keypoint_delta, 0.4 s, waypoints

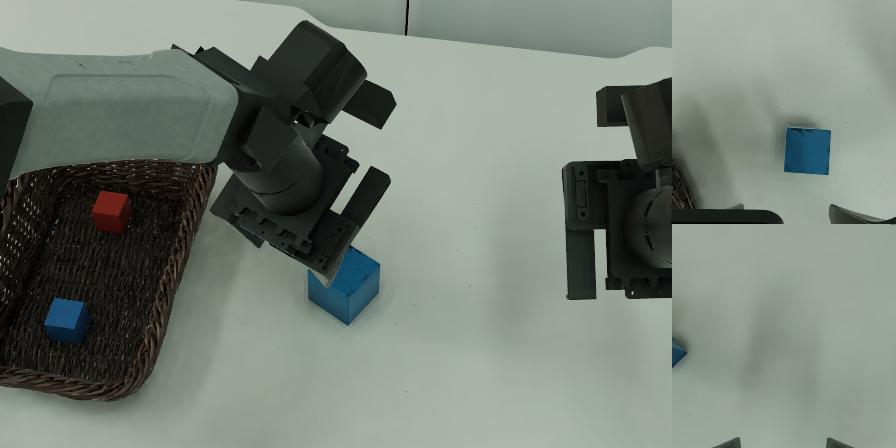R 231 694 469, -3 82 57, 100 1 4, 74. L -39 760 545, 23 92 32, 82 -1 -57, 74. Camera 860, 0 79 61, 100 0 0

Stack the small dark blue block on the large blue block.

R500500500495500500504500500 L344490461478497555458497488
